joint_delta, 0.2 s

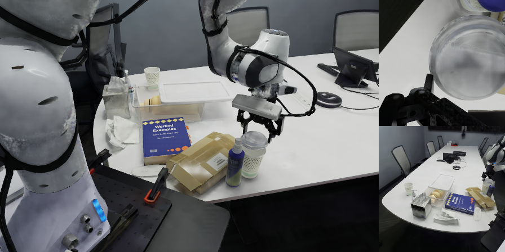R joints -32 36 1 -118 -3 155 -18, 498 -303 145, -1 -1 -100, 21 98 -1, 84. Camera -231 -366 674, 76 32 -57, 39 -92 0

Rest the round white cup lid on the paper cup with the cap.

R493514506502504516491460
